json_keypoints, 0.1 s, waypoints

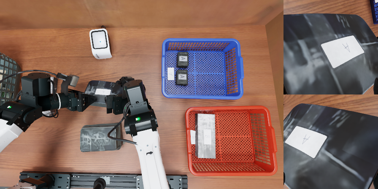R 365 -69 120, 30 61 -73, 17 -79 -59, 86. L 371 47 124, 22 -66 -72, -25 -75 61, 86. Camera 305 -196 699, 13 4 -99, 1 -100 -4
{"right": {"points": [329.5, -142.6, 208.1, 356.2, -27.1, 151.9, 374.4, -110.6, 89.1]}, "left": {"points": [345.4, 126.2, 210.6, 358.3, 7.2, 156.8, 384.4, 86.8, 91.6]}}

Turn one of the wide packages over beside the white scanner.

{"right": {"points": [381.0, -135.7, 218.8, 377.5, -13.3, 171.6, 364.9, -88.5, 97.4]}, "left": {"points": [386.2, 118.9, 218.8, 376.8, -3.0, 170.9, 366.0, 73.0, 97.5]}}
